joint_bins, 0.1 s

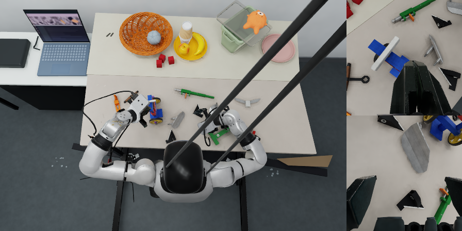R joints -33 -62 17 -20 10 -2 70, 244 -79 102, 14 66 -74, 78 39 49, 81. L joints -126 105 -95 -27 -99 52 -18, 269 139 192, 52 -53 -67, -72 -69 0, 0. Camera -37 39 1046, 31 0 -95, 1 -100 1

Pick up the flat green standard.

112 138 142 131 118 120 138 255 128 128 128 128 128 128 128 0
